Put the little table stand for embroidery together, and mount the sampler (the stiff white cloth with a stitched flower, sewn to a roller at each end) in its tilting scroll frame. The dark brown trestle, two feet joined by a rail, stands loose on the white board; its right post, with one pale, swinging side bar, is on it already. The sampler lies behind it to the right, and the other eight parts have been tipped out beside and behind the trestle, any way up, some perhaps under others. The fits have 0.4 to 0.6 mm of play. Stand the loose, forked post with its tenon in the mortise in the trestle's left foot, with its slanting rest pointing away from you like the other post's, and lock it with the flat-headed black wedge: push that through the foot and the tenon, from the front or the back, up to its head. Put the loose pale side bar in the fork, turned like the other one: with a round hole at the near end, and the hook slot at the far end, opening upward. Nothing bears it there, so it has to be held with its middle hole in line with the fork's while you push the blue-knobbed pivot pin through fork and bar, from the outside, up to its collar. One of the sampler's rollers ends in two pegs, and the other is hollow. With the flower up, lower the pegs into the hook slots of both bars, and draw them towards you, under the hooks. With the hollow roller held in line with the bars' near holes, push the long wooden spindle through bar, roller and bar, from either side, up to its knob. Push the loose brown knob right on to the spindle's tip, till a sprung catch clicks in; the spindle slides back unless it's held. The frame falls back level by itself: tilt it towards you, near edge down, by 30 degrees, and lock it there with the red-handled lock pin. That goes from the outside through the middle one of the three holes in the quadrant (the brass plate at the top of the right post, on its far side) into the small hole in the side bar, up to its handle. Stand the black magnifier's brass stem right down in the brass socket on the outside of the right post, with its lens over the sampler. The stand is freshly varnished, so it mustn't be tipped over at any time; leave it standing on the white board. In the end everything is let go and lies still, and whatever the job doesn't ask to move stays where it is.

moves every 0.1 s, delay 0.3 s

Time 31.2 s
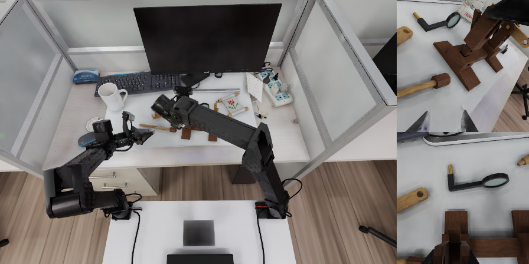C560 R488677378510575565599498487026 L451686362582532547557447437029

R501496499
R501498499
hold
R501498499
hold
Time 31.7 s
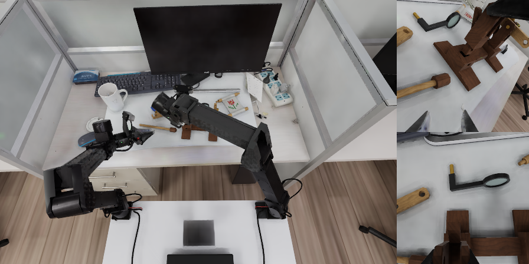C560 R488676378510576564599498487026 L451686362582532547557447437029

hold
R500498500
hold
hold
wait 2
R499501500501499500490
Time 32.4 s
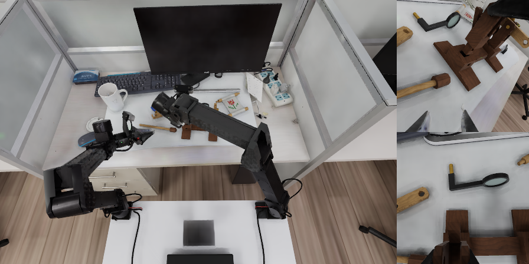C560 R488676378510576564599498487026 L451686362582532547557447437029

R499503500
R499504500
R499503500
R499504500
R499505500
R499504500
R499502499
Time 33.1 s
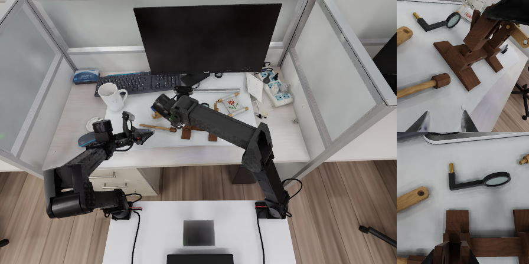C560 R488677378509576565599498487026 L451686362582532547557447437029

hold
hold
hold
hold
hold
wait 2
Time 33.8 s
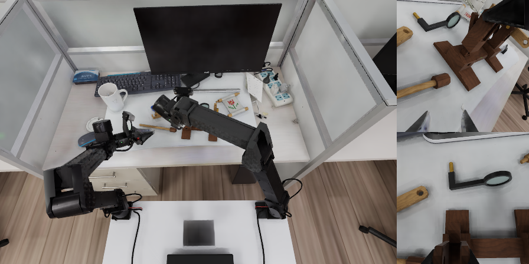C560 R488678378509576565599498487026 L451686362582532547557447437029

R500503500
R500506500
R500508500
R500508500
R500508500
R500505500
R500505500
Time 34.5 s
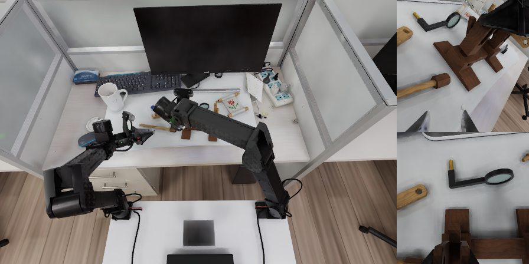C560 R488681378509575565599498488026 L451686362582532547557447437029

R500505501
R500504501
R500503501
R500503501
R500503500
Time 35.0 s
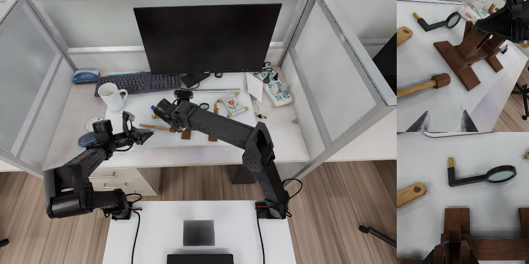C560 R488683378509575565599498488026 L451686362582532547557447437029

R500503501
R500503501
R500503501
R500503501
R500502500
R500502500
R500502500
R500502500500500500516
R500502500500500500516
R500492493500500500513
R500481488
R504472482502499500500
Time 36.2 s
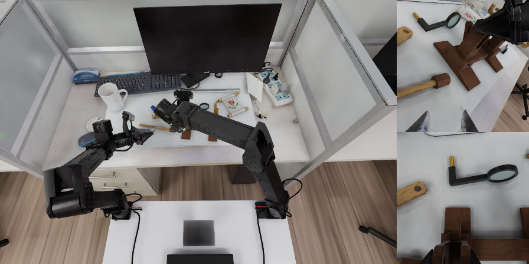C560 R488684378509576565599498489034 L451686362582532547557447437029

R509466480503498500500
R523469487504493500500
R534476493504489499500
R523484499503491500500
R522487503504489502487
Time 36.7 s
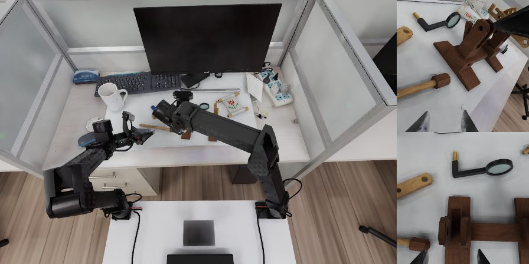C560 R487677372506576564600500491041 L451686362582532547557447437029

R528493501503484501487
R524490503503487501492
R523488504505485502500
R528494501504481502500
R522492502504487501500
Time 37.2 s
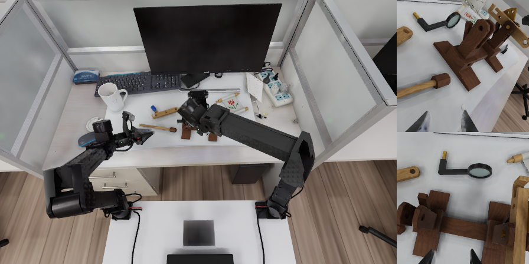C560 R503672370493575566600501509030 L451686362582532547557447437029

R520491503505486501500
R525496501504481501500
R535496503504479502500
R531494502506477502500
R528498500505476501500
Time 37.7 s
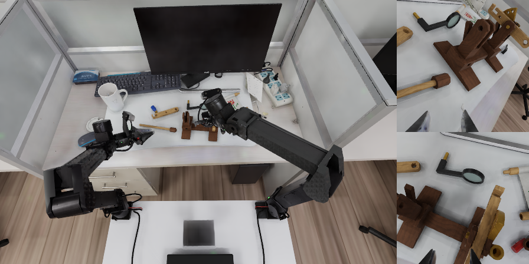C560 R514671371476573564595503532029 L451686362582532547557447437029

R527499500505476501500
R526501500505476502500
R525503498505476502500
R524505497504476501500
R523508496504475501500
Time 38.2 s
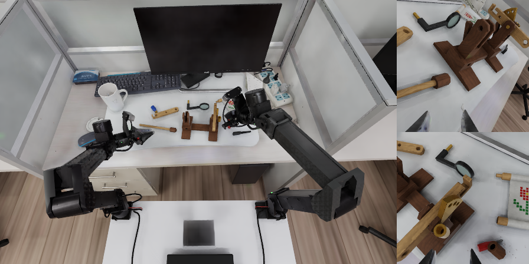C560 R531671373454569556580505560029 L451686362582532547557447437029

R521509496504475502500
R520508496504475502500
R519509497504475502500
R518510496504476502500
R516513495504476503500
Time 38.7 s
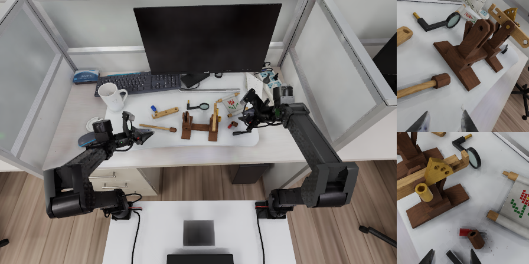C560 R542675373437566542558505581029 L451686362582532547557447437029

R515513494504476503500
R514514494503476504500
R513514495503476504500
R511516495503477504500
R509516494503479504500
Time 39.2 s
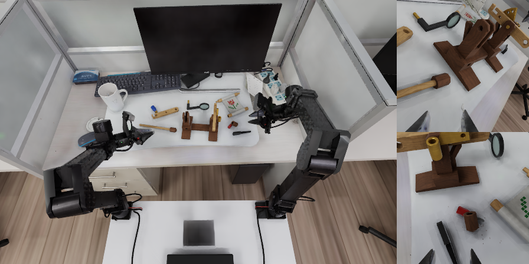C560 R552683374424563517523502597029 L451686362582532547557447437029

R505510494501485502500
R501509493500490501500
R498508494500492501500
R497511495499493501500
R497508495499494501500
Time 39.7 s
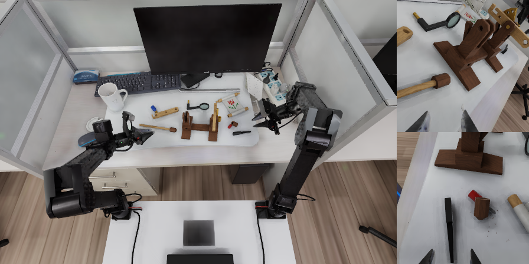C560 R556690374419559497494498600029 L451686362582532547557447437029

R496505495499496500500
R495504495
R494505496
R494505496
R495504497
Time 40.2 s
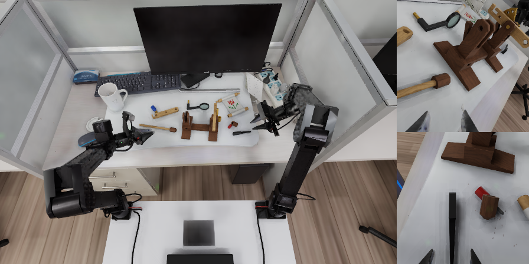C560 R555695373419558492487496599029 L451686362582532547557447437029

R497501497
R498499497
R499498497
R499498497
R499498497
